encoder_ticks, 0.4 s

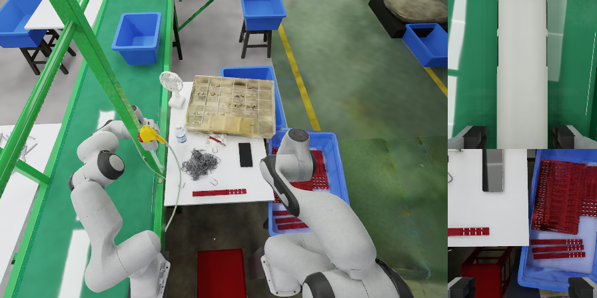R joints 0 -38 1 -159 0 120 46, 326 -305 297, -2 0 -100, -1 -100 0, 78. L joints 31 62 -30 -76 35 130 27, 720 418 15, 0 0 -100, 16 -99 0, 55. Camera -92 -24 1217, 51 -3 -86, -5 -100 1
2051,1613,2059,239,2052,3414,2573,78,2396,2757,1709,1178,2448,3525,2359,55

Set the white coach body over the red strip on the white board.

2051,1613,2059,239,2052,3414,2573,78,2397,2752,1708,1173,2446,3524,2360,57
